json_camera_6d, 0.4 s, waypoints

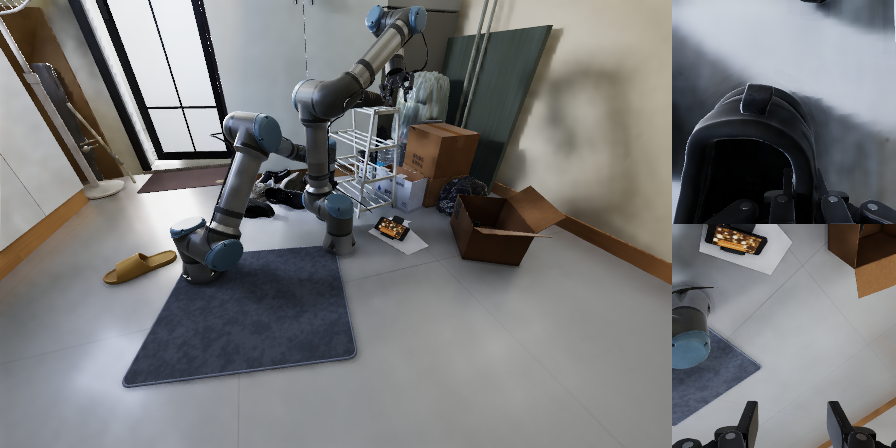R 244 -481 973, 5 99 -14, 87 -11 -47, 52. L -54 -161 1427, -6 77 64, 90 -23 37, 14. Camera 700, 0 -84 -54
{"right": {"position": [0.244, -0.481, 0.973], "rotation": [0.485, 0.096, 0.869, 0.873, -0.113, -0.475], "gripper": 0.052}, "left": {"position": [-0.054, -0.161, 1.427], "rotation": [-0.432, -0.597, 0.676, 0.900, -0.231, 0.370], "gripper": 0.014}}

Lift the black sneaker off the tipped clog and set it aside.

{"right": {"position": [0.244, -0.481, 0.972], "rotation": [0.486, 0.096, 0.869, 0.872, -0.113, -0.475], "gripper": 0.052}, "left": {"position": [-0.054, -0.161, 1.427], "rotation": [-0.432, -0.597, 0.676, 0.900, -0.231, 0.370], "gripper": 0.041}}
